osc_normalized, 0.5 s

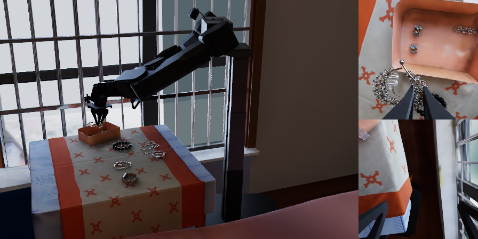R 517 -232 110, 20 2 -98, 17 -99 1, 98. L 665 33 105, 15 -4 -99, -66 -75 -7, 11. Base. Camera 344 1897 795, -3 -94 -34, -100 4 0

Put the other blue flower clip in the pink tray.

[0.000, 0.000, 0.000, 0.000, 0.000, 0.000, -1.00, 0.000, 0.000, 0.000, 0.000, 0.000, 0.000, 0.92, 0.000, 0.000, -0.078]
